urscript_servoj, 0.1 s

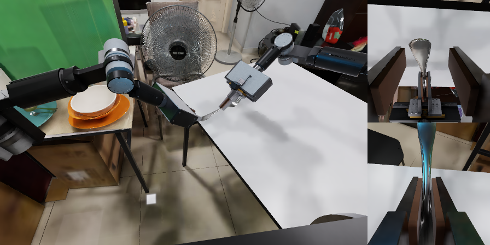R joints 0 64 -9 -60 145 79 -91, 596 -215 83, -32 69 -64, 91 42 0, 6. L joints 1 94 -10 -80 109 -58 -23, 550 -100 97, 30 -64 -71, 90 43 0, 32. Torso joints 406. Base. Head -7 48. Camera 134 -8 521, 67 -8 -74, -12 -99 0
servoj([0.0031, 1.1162, -0.1615, -1.0401, 2.5365, 1.3733, -1.5798]) # right
rq_move(233) # right
servoj([0.0088, 1.6491, -0.1761, -1.4012, 1.8966, -1.0096, -0.4027]) # left
rq_move(143) # left
set_torso([0.406])
set_base([0.000, 0.000, 0.0000])
set_head([-0.1196, 0.8349])

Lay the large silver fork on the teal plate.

servoj([0.0005, 1.1331, -0.1576, -1.0204, 2.5359, 1.3793, -1.5821]) # right
rq_move(255) # right
rq_move(142) # left
set_base([0.000, 0.000, 0.0015])
